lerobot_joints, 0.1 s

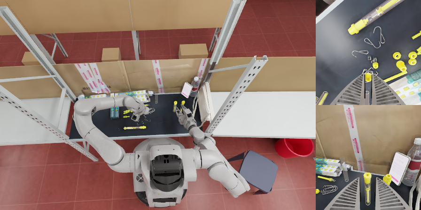R joints -108 -38 -1 -150 39 -37 -23, 465 -148 185, 87 23 -43, 26 -97 0, 33. L joints -29 49 125 -115 60 -32 -34, 485 103 84, 29 -19 -94, 55 84 0, 14. Camera -173 45 1453, 46 -2 -89, -5 -100 0
{"right_j1.pos": -107.6, "right_j2.pos": -37.5, "right_j3.pos": -1.5, "right_j4.pos": -149.8, "right_j5.pos": 38.7, "right_j6.pos": -37.3, "right_j7.pos": -23.1, "right_grip.pos": 28, "left_j1.pos": -29.4, "left_j2.pos": 48.6, "left_j3.pos": 125.4, "left_j4.pos": -115.0, "left_j5.pos": 59.7, "left_j6.pos": -31.8, "left_j7.pos": -34.5, "left_grip.pos": 12}

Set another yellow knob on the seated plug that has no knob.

{"right_j1.pos": -109.7, "right_j2.pos": -37.6, "right_j3.pos": -0.1, "right_j4.pos": -151.2, "right_j5.pos": 39.2, "right_j6.pos": -37.2, "right_j7.pos": -23.0, "right_grip.pos": 29, "left_j1.pos": -29.9, "left_j2.pos": 45.1, "left_j3.pos": 123.8, "left_j4.pos": -113.5, "left_j5.pos": 59.6, "left_j6.pos": -34.0, "left_j7.pos": -32.8, "left_grip.pos": 7}
